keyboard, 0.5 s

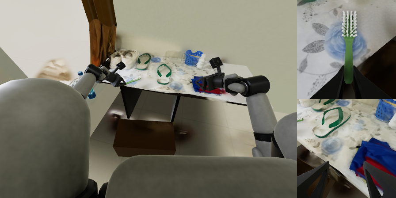R 290 376 497, -34 53 77, 91 0 41, 65. L -162 468 594, 55 74 40, 61 -2 -79, 16. Base. Camera 482, 0 72 69, 100 0 0

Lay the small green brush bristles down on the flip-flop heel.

R> a11 f1 w2 k1 q2 j8 L> d28 r39 s7 k1 l4 x16
